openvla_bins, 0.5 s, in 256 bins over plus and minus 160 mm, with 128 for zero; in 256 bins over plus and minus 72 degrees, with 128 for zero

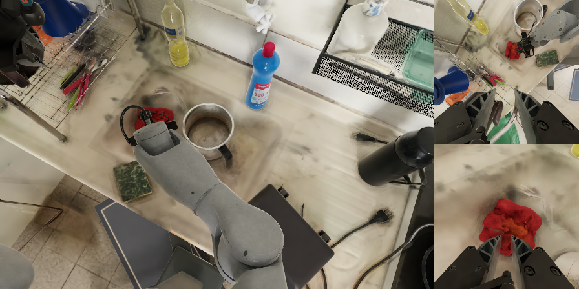R -204 -50 883, -24 -21 95, 91 -38 14, 13. L -344 -168 533, 2 18 98, 20 96 -18, 32. Camera 867, 0 -36 -93

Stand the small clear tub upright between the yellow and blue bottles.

127 129 128 128 128 128 243 128 128 128 128 128 128 99
